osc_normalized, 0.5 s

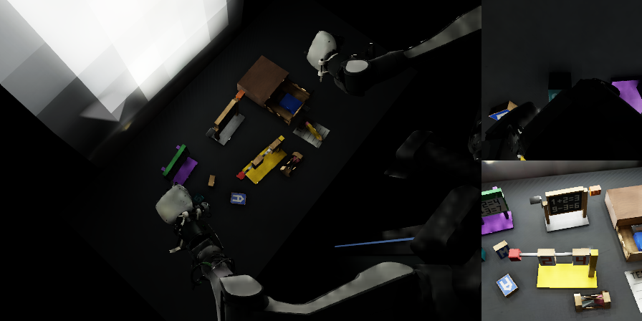R 386 -297 170, -14 -19 -97, 96 -25 -9, 49, tips -47 -109 67, -48 -35 73, -30 -74 2, -42 -74 -12, -52 -71 -29. L 453 288 59, 4 -49 -87, 100 7 1, 51, tips 9 -107 79, 10 -31 81, 18 -73 14, 36 -72 6, 55 -70 -2. Camera 239 317 1011, 19 -21 -96, -76 -65 0

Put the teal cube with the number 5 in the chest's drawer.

[0.000, 0.000, 0.000, 0.000, 0.000, 0.000, -0.18, 0.000, 0.000, 0.000, 0.000, 0.000, 0.000, 0.000, 0.000, 0.000, 0.000, 0.000, 0.000, 0.000, 0.000, 0.000, 0.001, -0.038, -0.119, 0.000, 0.000, 0.000, 0.03, 0.000, 0.000, 0.000, 0.000, 0.000, 0.000, 0.000, 0.000, 0.000, 0.000, 0.000, 0.000, 0.000, 0.000, 0.000]
